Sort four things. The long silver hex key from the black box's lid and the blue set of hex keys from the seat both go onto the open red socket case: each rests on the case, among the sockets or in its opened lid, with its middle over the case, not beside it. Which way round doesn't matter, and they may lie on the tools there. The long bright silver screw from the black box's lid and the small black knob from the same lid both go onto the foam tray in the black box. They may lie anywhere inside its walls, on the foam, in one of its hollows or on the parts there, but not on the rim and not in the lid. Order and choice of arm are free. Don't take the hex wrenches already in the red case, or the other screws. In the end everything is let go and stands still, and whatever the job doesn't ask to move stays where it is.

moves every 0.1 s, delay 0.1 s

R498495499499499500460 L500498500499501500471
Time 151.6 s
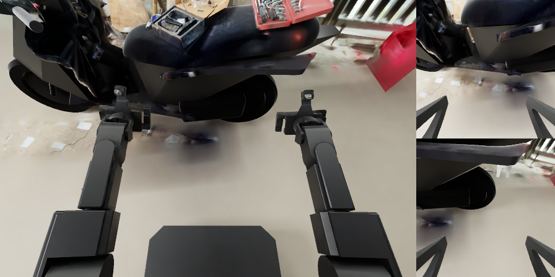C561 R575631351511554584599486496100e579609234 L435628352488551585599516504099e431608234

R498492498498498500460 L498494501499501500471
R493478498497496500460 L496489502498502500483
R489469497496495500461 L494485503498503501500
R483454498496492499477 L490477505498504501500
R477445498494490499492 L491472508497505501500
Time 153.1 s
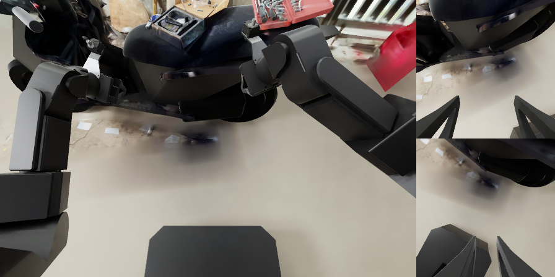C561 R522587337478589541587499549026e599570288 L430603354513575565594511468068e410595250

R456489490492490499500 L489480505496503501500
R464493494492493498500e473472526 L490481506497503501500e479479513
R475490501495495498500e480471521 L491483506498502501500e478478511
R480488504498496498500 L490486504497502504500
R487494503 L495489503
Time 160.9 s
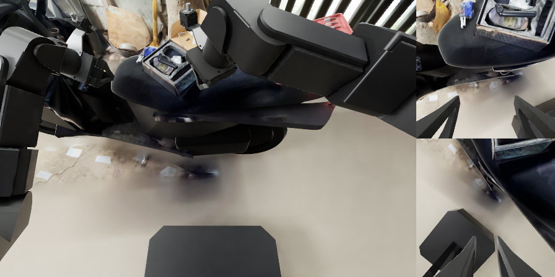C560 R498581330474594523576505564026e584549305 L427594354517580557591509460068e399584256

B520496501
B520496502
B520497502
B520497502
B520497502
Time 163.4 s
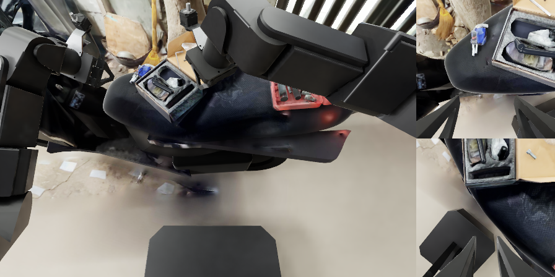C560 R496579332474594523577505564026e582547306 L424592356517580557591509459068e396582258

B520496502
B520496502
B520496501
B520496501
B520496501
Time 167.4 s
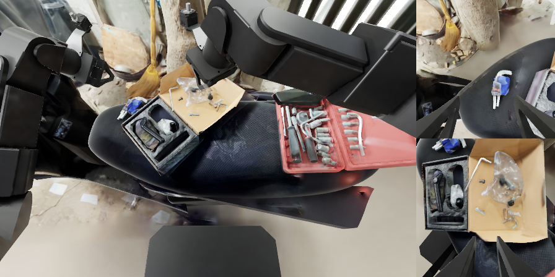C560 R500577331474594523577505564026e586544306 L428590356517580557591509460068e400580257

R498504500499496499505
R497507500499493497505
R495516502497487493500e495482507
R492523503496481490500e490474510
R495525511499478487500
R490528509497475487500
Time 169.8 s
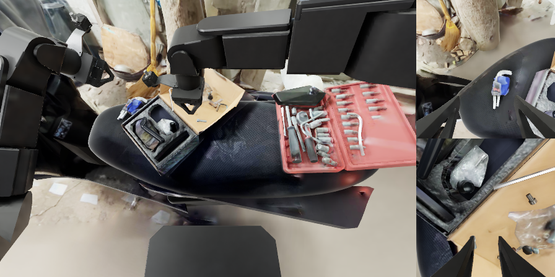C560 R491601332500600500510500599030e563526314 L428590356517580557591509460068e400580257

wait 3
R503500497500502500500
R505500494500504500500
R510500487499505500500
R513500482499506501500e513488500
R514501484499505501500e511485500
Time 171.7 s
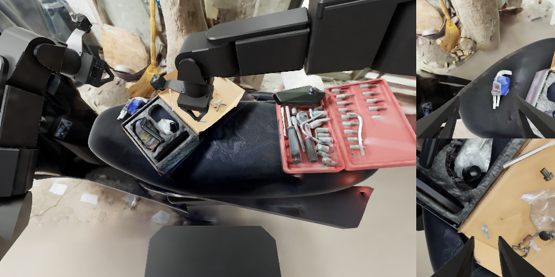C560 R496601327500600500522500598030e568522314 L428590356517580557591509460068e400580257

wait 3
R500501500
R500503500500499500500
R500505500
R500507500500499499500e493494501
R500510499e491494501
R503509501501498498500
R497503504
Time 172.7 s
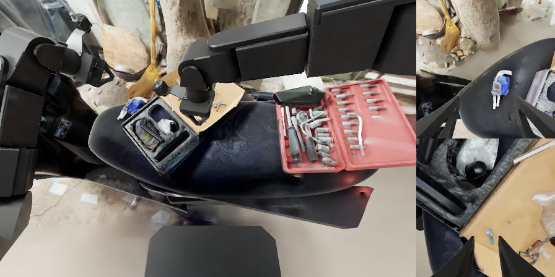C560 R497605325499600498521502598030e567522314 L428590356517580557591509460068e400580257

R497503505
R498506505
R498508505
R498507505e490498501
R498507502e490498501
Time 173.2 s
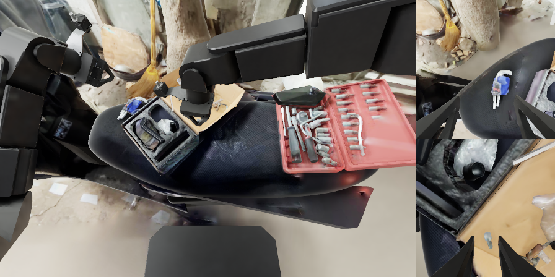C560 R496606326498600500520501598030e566523314 L428590356517580557591509460068e400580257

R499503502
R497499504
R497499504
R497499504
R497499504500500499495
R498499503500500499495
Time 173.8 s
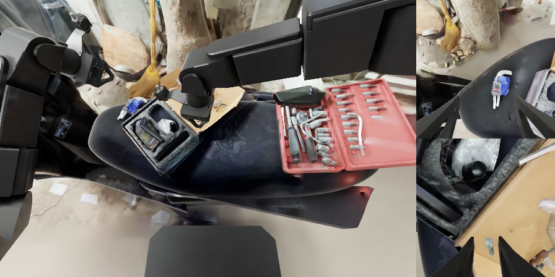C560 R496608326499600499520501598028e565523314 L428590356517580557591509460068e400580257

R499498503501500499492
R500499501501499500492
R499499501500499500492
R500499501500500500492
R500499502501500500494
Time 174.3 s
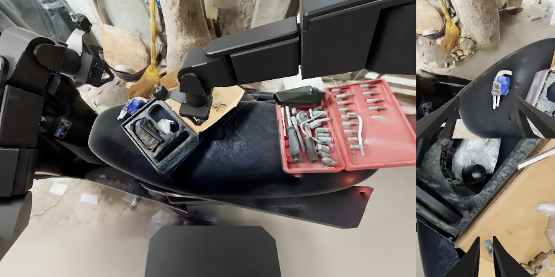C560 R496608326500600499519501598012e564522314 L428590356517580557591509460068e400580257

R500499501500500500495
R500499500500500500495
R500499501500500500495
R500499500500500500495
R500499501500500500506
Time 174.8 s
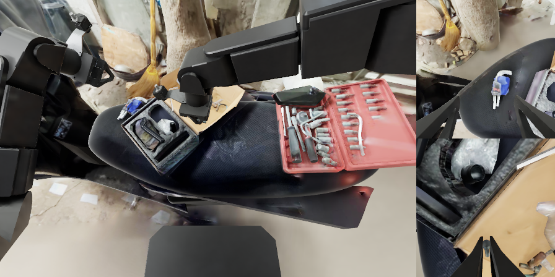C560 R496608326500600499519501598008e564522314 L428590356517580557591509460068e400580257

hold
hold
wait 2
R500495500
R500490499
R496482497500498499500
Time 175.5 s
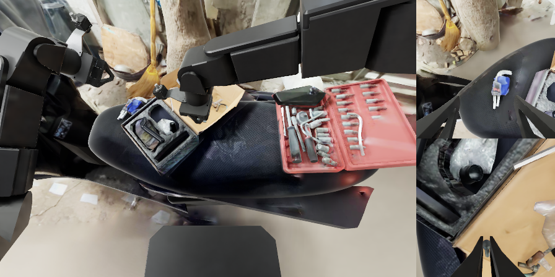C560 R496607327500600500520500598008e563521314 L428590356517580557591509460068e400580257

R494476494500496498500
R480480486501494498500
R468486479501492497500
R459498471500489496500
R457505472501490495500
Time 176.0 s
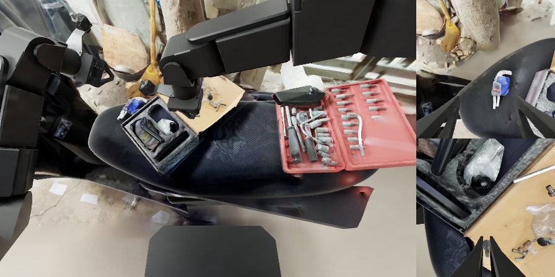C560 R487600322507600502510497599008e554517314 L428590356517580557591509460068e400580257

R467513481501493495500e455503495
R477521487501494495500e463509494
R492523494500497496500
R497523496499499498500
R503522496
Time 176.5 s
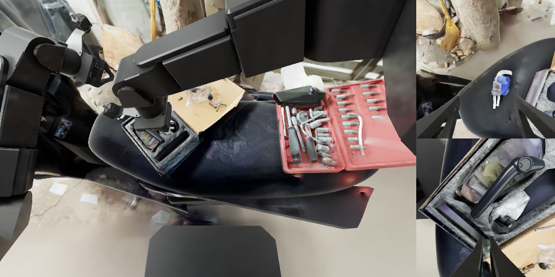C560 R475604317513599507500493600008e538518312 L428590356517580557591509460068e400580257

R502519496
R499514494
R500514493
R501512493e503515500
R501509494e503513500
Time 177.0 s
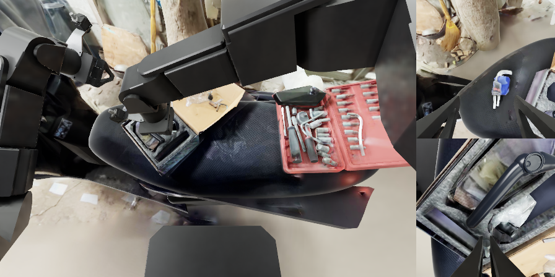C560 R476609318514599508500492600008e537521312 L428590356517580557591509460068e400580257

R500508493498501501514
R500504496499501501510
R501504495498500500506
R500504494
R500504495
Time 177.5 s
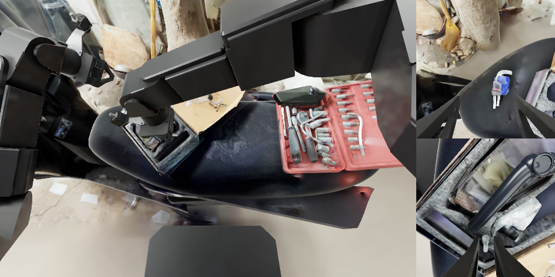C560 R476610316514599507500493600018e537523312 L428590356517580557591509460068e400580257

R501503497
hold
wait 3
R501496500
R500491500
R501481502
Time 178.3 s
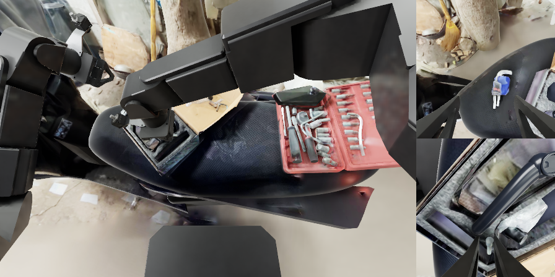C560 R476610316514599505501495600018e538523312 L428590356517580557591509460068e400580257

R503472503
R509470512501510502514
R515473521502521503514
R524485526502527504509
R527492529502530504500e527491504
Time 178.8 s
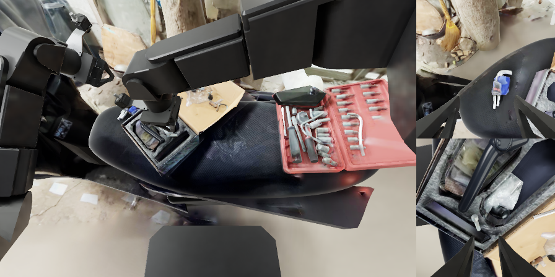C560 R482602322513599503527494596031e546520314 L428590356517580557591509460068e400580257

R527494528501531504500e525493502
R527493531502530503500
R527493532502531504500
R527495533502533505500
R525499529500531505500
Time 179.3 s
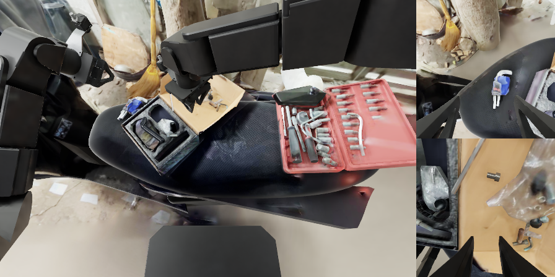C560 R496600338506600501576495564031e558521314 L428590356517580557591509460068e400580257

R522502525499528504500
R518501521500523503500
R514499518500518503500
R510499512500513502500
R507501508500509501500
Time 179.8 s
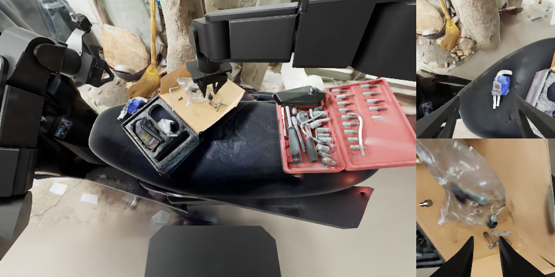C560 R505601347501600501595499532031e565524314 L428590356517580557591509460068e400580257

R502501503499504501500
hold
hold
hold
hold
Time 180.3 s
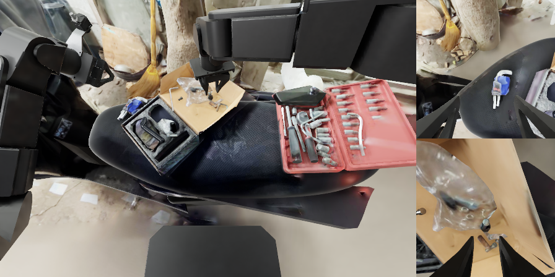C560 R505601348500600500596500529031e566525314 L428590356517580557591509460068e400580257

hold
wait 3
R500501500
R500504500
R500507500
R499509500
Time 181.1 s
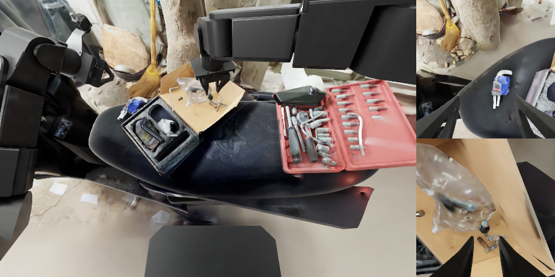C560 R505602348500600500596500528031e566525314 L428590356517580557591509460068e400580257

R499509500
R499509500
R499509499
R499509499
R497507498
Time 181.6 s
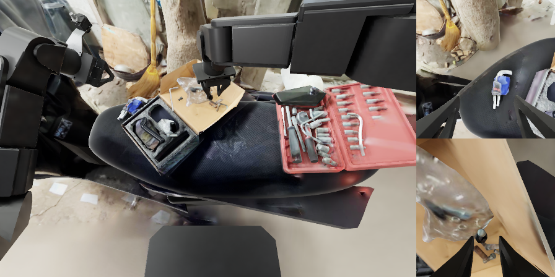C560 R506606349500600499596501526031e566528314 L428590356517580557591509460068e400580257

R497506499
R496503499
R496501499
R496501498
R496501498
R496501498500499500495
R497501499500499500495
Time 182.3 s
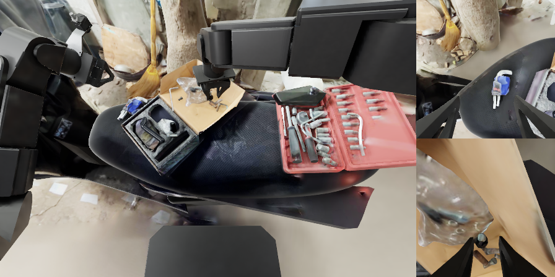C560 R506607349499600499596501527030e565529314 L428590356517580557591509460068e400580257

R499501499500500500492
R500501500500500500492
R500500500500500500492
R501499500500500500492
R500498501500500500493
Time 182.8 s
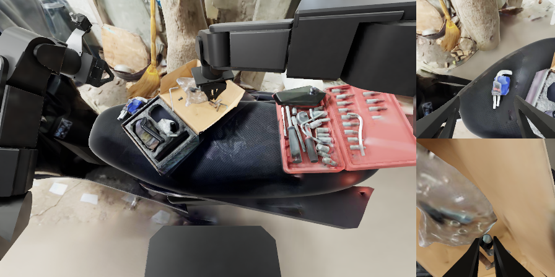C560 R505608348499600499596501527015e565530314 L428590356517580557591509460068e400580257

R501498501500500500494
R500498501501500500495
R501498502501500500495
R500498501500500500506
R501498500
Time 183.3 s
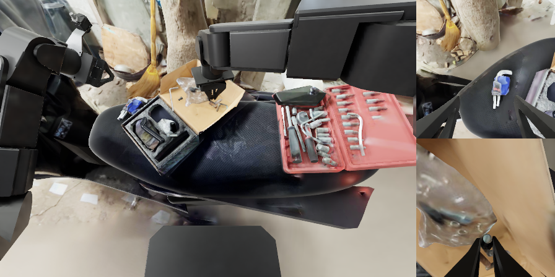C560 R505608348499600499596501527015e565529314 L428590356517580557591509460068e400580257

R500498501
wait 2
R500495500
R500490500
R498481497
R495471495
R484472485502499499500
R478479476502500497500
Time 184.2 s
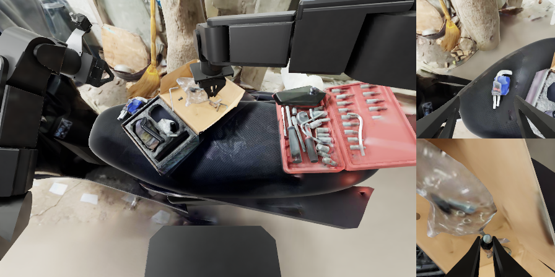C560 R505601347502600501597498524015e562527314 L428590356517580557591509460068e400580257

R465491460501497496500
R455496450502495496500
R456499450501495496500
R464502454501496496500
R474510464501498496500
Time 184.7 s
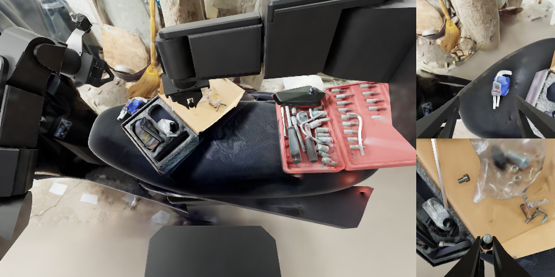C560 R488598329510599505597489522015e550526314 L428590356517580557591509460068e400580257

R479518468499497497500
R488524477498498498500
R495522488
R500517496
R502513499
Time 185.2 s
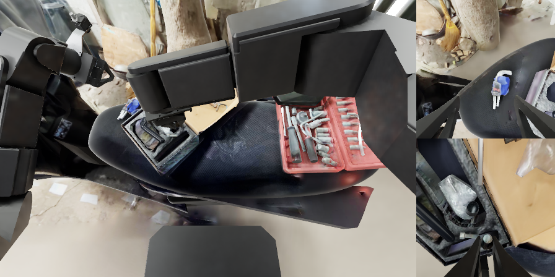C560 R482606320512599505596487524015e541531312 L428590356517580557591509460068e400580257

R501511499
R501511499
R501508499
R501506498
R500504498500500499514
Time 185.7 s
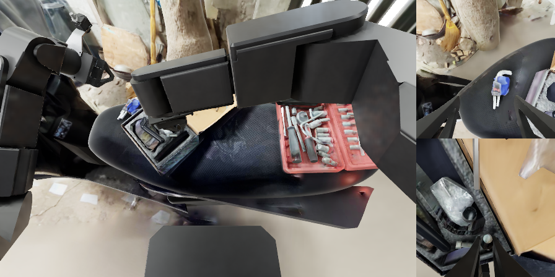C560 R483608321512599505596487523015e541533312 L428590356517580557591509460068e400580257

R500503498500500499508
R500503498
R499503498
R500503498
R500502498
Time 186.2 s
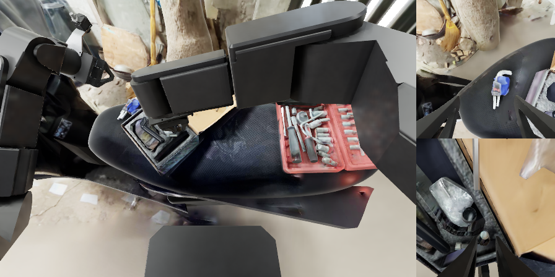C560 R483609321513599505596486524023e540534312 L428590356517580557591509460068e400580257

hold
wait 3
R500495500 L501502500498501500500
R500491500 L502506501497501499500
R498481504500500502500 L502511503494503498500
R497473508501500503500 L505517503490505497500e490482512
